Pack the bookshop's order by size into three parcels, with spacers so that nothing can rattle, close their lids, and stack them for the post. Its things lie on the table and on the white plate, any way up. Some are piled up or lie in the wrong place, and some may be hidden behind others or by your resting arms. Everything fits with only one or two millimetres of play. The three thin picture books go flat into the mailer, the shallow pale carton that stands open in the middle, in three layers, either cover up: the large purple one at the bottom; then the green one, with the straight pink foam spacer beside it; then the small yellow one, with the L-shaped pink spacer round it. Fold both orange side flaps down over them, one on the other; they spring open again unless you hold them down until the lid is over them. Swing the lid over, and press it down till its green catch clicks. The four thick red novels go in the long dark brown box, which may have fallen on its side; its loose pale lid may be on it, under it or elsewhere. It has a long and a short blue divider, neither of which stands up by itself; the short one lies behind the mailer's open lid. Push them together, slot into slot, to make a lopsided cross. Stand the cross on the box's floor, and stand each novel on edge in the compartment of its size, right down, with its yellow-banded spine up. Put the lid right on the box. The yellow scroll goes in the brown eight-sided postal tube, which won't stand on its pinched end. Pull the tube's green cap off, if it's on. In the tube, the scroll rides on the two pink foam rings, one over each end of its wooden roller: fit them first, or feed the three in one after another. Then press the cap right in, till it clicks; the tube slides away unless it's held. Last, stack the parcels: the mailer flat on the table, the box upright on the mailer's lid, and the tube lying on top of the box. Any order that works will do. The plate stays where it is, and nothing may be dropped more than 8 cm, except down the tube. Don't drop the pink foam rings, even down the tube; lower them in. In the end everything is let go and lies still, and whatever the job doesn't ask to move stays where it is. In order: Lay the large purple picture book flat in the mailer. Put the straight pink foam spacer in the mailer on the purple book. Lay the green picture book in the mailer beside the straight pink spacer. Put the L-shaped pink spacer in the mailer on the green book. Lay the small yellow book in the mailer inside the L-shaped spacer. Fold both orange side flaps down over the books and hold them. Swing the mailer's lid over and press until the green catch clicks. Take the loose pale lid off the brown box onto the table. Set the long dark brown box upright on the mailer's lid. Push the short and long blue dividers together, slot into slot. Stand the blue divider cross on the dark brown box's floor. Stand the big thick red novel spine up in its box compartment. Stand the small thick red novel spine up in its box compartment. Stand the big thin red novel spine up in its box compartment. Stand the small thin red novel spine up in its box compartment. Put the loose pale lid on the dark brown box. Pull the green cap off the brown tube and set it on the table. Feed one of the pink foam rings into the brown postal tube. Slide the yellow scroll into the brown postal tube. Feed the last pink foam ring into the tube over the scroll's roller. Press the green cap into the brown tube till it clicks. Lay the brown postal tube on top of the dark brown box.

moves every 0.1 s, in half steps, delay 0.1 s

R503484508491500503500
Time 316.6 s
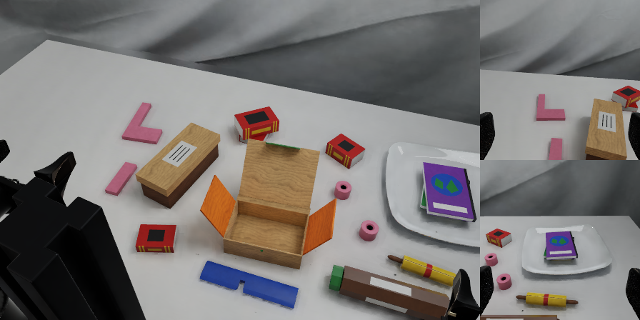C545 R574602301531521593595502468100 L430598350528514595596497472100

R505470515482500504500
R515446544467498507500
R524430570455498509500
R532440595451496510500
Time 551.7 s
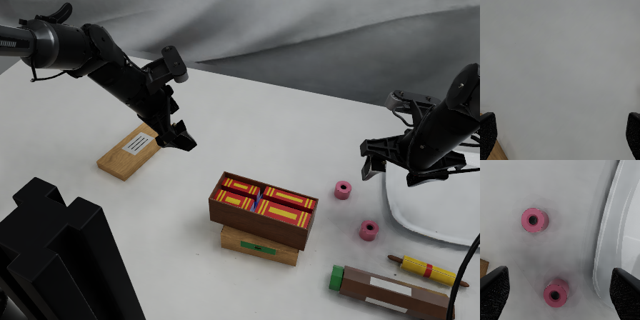C545 R563629365480595525598519506074 L472624394547584527543505410097

R506510426509430484500 L385566554494432500500
R505510427508430487500 L386576543490436501500
R502512425509430489500 L402574529490446501500
R501512422509432489500 L416566520490454501500
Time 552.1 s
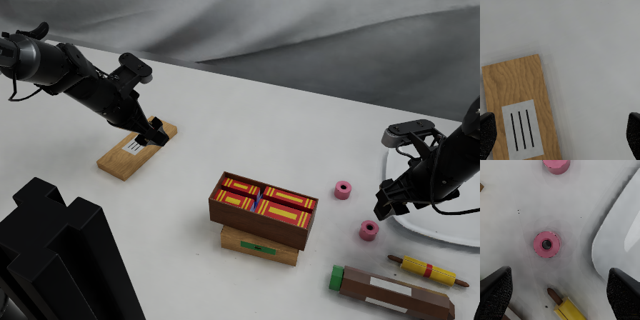C545 R565632351479596519589511544071 L453633402535585540572503431097

R498512420509430490500 L443548511494466500500
R498514418509430490500 L460536505494476500500
R494514420511430494500 L477522501496486499500
R492514420511432494500 L489516499496492501500
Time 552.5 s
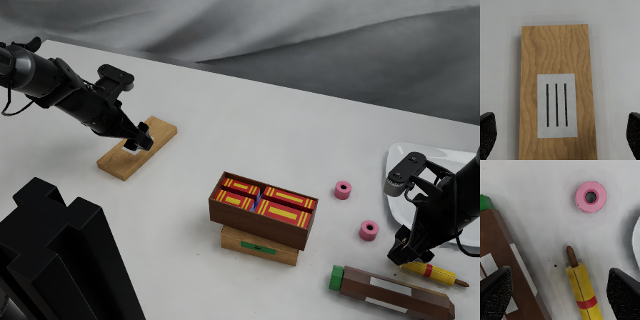C545 R565635337478597512566506575071 L444639404528586543583501444097

R491512431509442497500 L493514498
R491508442510450499500 L495514498
R493504462508466499500 L497512497
R494500477506478500500 L497512497
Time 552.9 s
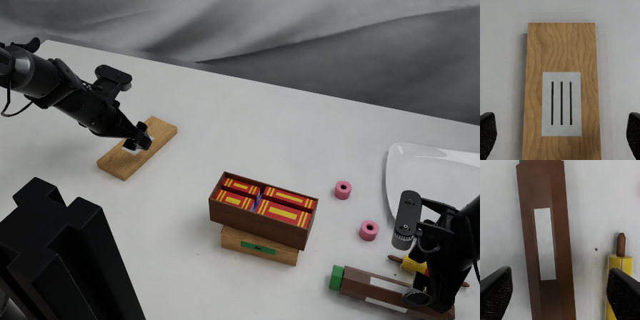C545 R563638324476597507538503593071 L443640404527586543584500446097

R496496493506490500500 L497510497
R497494499504496501500 L499508498
R497494503
R497494503
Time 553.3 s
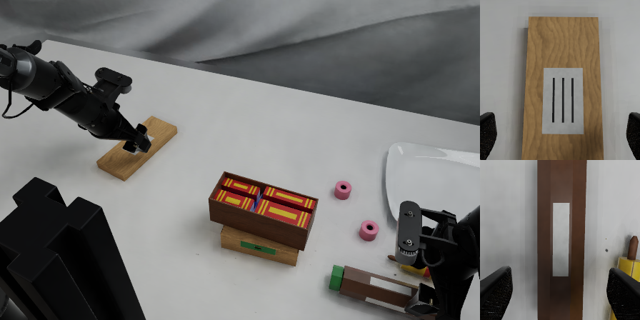C545 R563638322476597507531501595071 L443641404526587542585501447097

R497494503
R497494503
R497496503
hold
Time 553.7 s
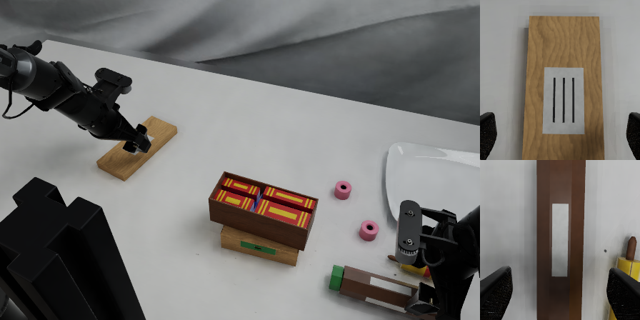C545 R563638323476597508531500595071 L443641404526587542585501447097

hold
hold
hold
L510522511502502499500
L520546523
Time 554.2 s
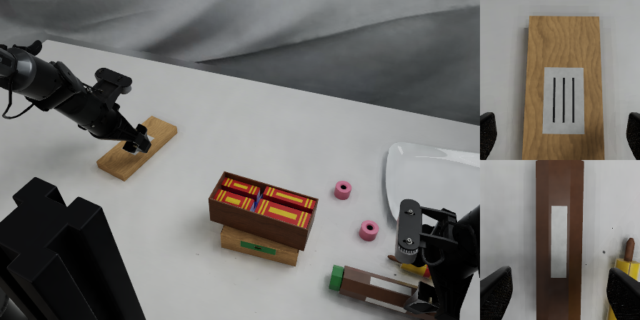C545 R563638323475597508531500595071 L443642404526587542585500447097

L524552528
L522540528
L517520524
L513508519
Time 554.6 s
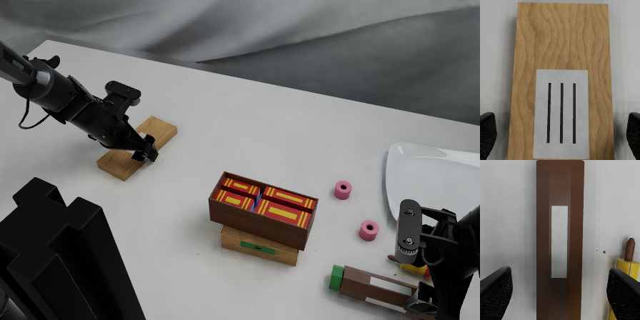C545 R563638323475597508532500595071 L445651407526587541585500448097

L511498513504504499495
L510494509504504499495
L509492508
L509492508
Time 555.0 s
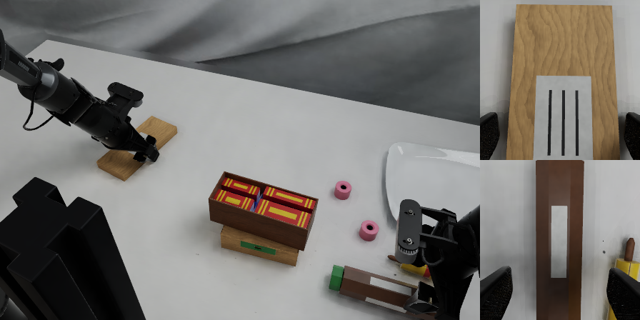C545 R563638323475597508532500595071 L445652408526587542585500447093

L508494506
L508494506
L505496502499502498494
L504498501499500498494
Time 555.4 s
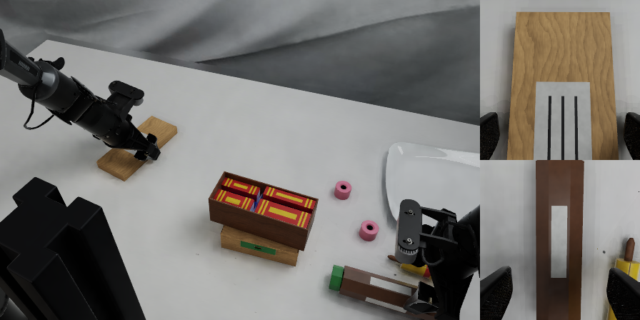C545 R563638323475597508532500595071 L446651409526586543585501447092

hold
hold
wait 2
L501502497498500501495
L499502498500500500495
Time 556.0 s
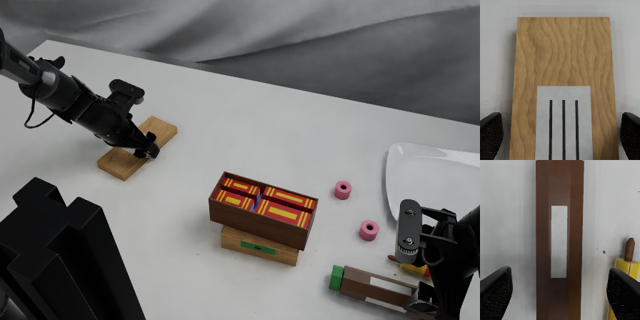C545 R563638323475597508532500595071 L446651409526586543584501447086

hold
hold
hold
hold
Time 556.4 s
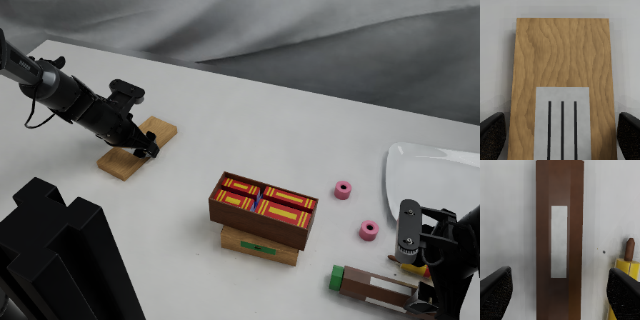C545 R563638323475597508532500595071 L446651409527586543585501447083

L497502499498500501479
L499502498498500501479
L499500498500500500489
L499500498500500500490
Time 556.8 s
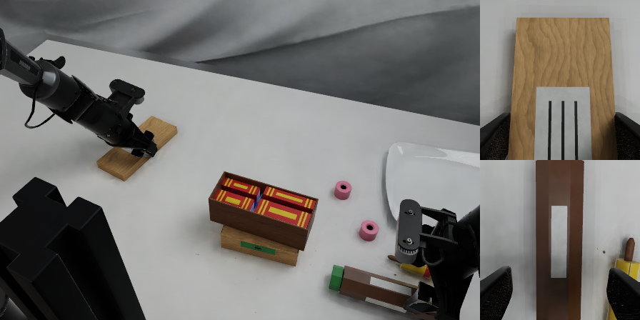C545 R563638323475597508532500595071 L446651409526586543584501447073

L499500498500500500490
hold
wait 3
L498488501
L498474501
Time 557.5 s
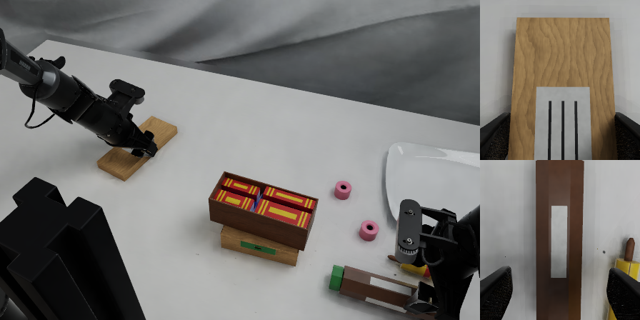C545 R563638323475597508532500595071 L446651409526586543585501447073

L532448495503514497490
L569424491509528495490
L597406486514540491490
L610398482516544490490
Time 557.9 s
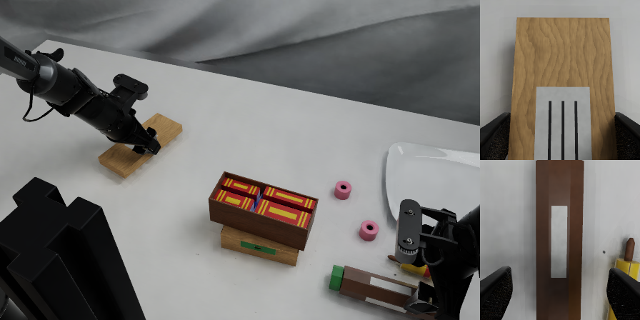C545 R563638323475597508532500595071 L451645407531586541580500440073

L611402473514548491490
L610406464514550493490
L608416452513554495490
L610424444511556496490
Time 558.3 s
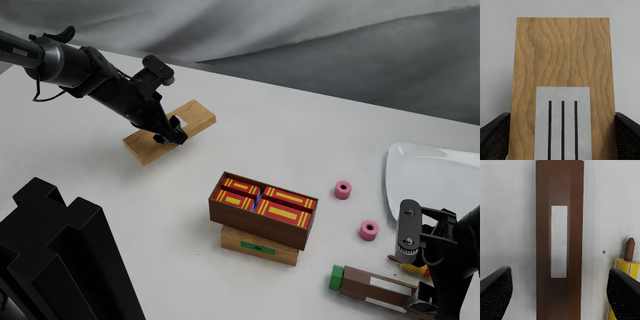C545 R563638323475597508532500595071 L469632401545582535562500422073

L609434435508558497490
L608440427505560496490
L603450416502562499490
L600456409502564499490
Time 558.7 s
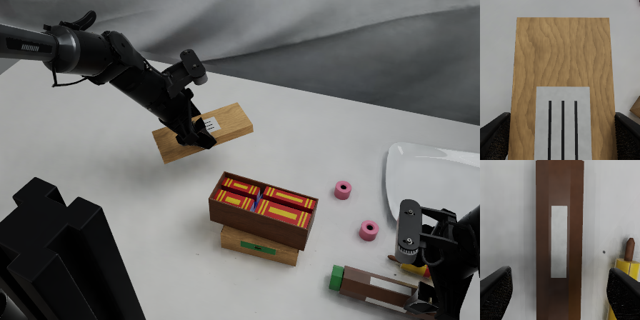C545 R563638323475597508532500595071 L486624390555581520534500406073

L593466401499566503490
L587476394497566503490
L575490390493566504490
L565502387490566508490
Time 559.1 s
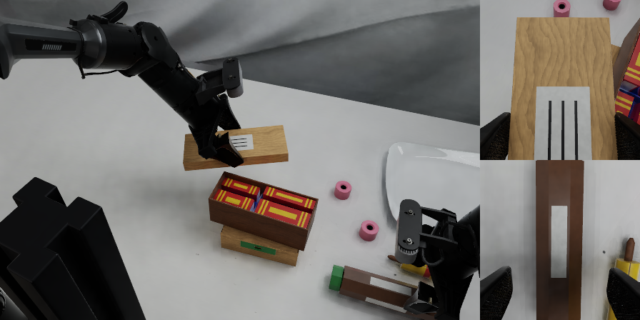C545 R563638323475597508532500595071 L501620374558582498499498400073

L551506402492558507490
L539506417494548506490
L525500443495534504490
L519496462497524503490
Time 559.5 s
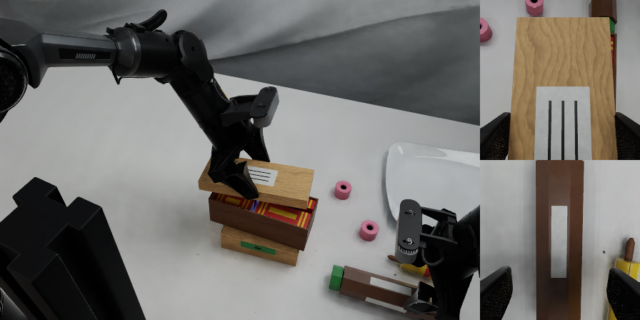C545 R563638323475597508532500595071 L509622358550583476470491405073

L513494483500514500490
L509494495502508499490
L506492500
L506492500
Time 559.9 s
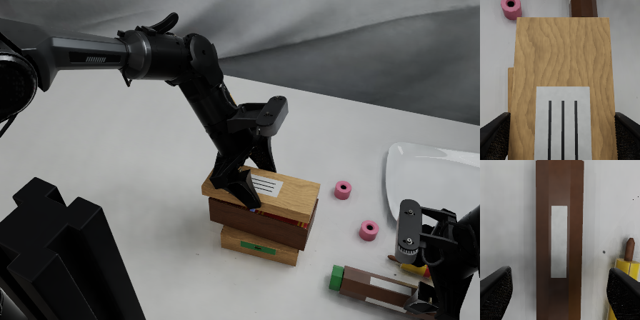C545 R563638323475597508532500595071 L510622354547584471464489408073

L506492500
L507492502
L506494500
L504496499
hold
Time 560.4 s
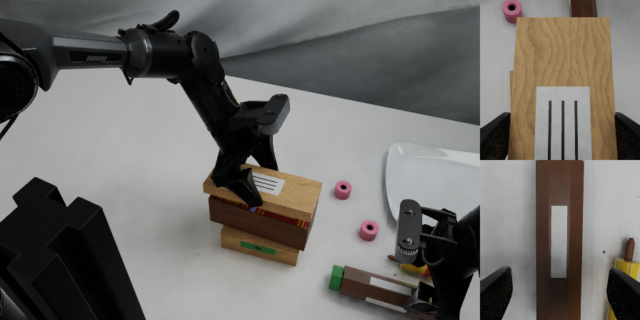C545 R563638323475597508532500595071 L511622355547583471462490408073

hold
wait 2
L499512503
L499522504501498497490
L503520501
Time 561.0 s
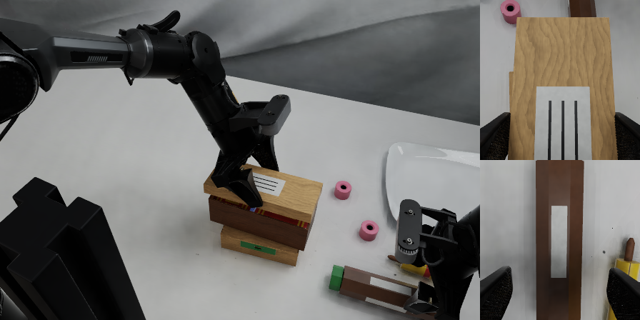C545 R563638323475597508532500595071 L511622354547584471461490408073

L505514496
L507506496
L508502493
L506500494
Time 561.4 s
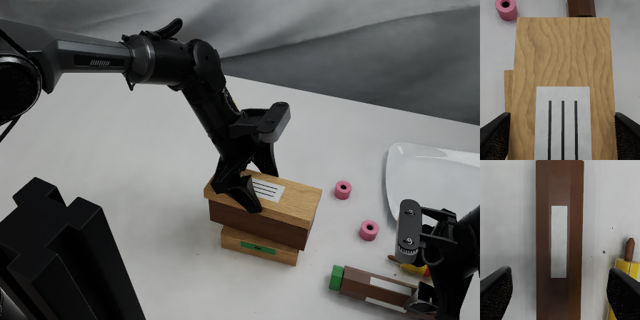C545 R563638323475597508532500595071 L511624354547584471461490409073

L505500496
L504506494
L506512492
L506510492
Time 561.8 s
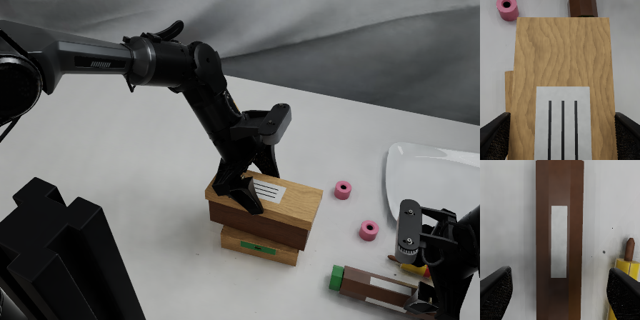C545 R563638323475597508532500595071 L511625353547584472461491408073

L504512494504498499490
L501516497510498499490
L501514497510498499490
L500512500515498499490
